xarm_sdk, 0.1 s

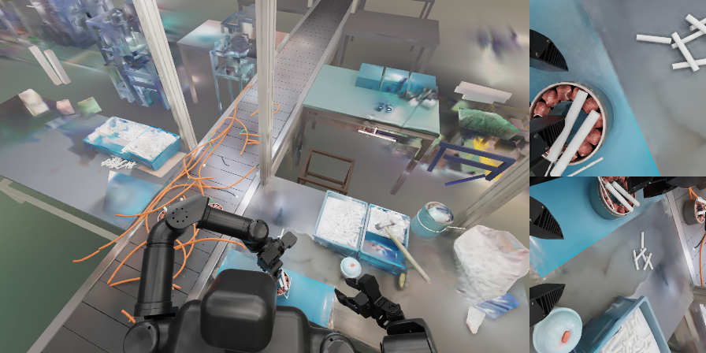R 226 -337 155, 54 45 -71, 64 -77 0, 51. L 285 -63 79, -1 0 -100, -67 -74 0, 51. Camera -53 -64 1149, 62 4 -78, 7 -100 0
right.set_servo_cartesian([225.8, -337.0, 155.3, 179.7, -45.0, 40.2])
right.set_gripper_position(462)
left.set_servo_cartesian([284.7, -62.5, 79.3, -180.0, 0.4, -42.1])
left.set_gripper_position(460)

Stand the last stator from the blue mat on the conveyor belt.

right.set_servo_cartesian([224.9, -336.5, 155.4, 179.7, -45.0, 40.2])
right.set_gripper_position(470)
left.set_servo_cartesian([284.7, -62.9, 73.5, -180.1, 0.3, -42.2])
left.set_gripper_position(468)
